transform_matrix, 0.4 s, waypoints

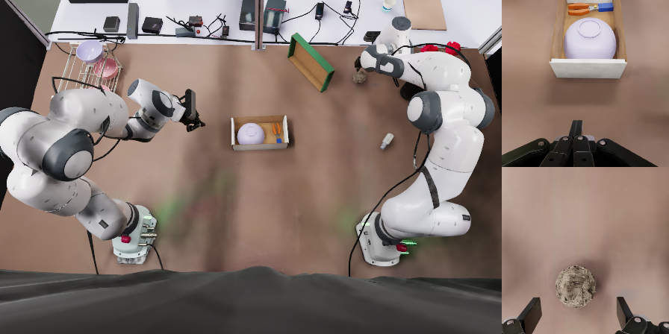R 761 -525 101, 20 -4 -98, 1 -100 4, 83. L 423 253 131, 5 -53 -85, -100 -8 0, 0. Camera -147 4 1219, 32 2 -95, 3 -100 -1
right matrix: 0.981 0.012 0.196 0.761 0.020 -0.999 -0.039 -0.525 0.195 0.042 -0.980 0.101; gripper: 0.083
left matrix: 0.070 -0.997 0.045 0.423 -0.844 -0.083 -0.530 0.253 0.532 -0.001 -0.847 0.131; gripper: 0.000

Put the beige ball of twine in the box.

right matrix: 0.979 0.015 0.203 0.769 0.015 -1.000 0.003 -0.520 0.203 0.000 -0.979 0.025; gripper: 0.084
left matrix: 0.069 -0.997 0.046 0.423 -0.845 -0.083 -0.528 0.253 0.530 -0.002 -0.848 0.131
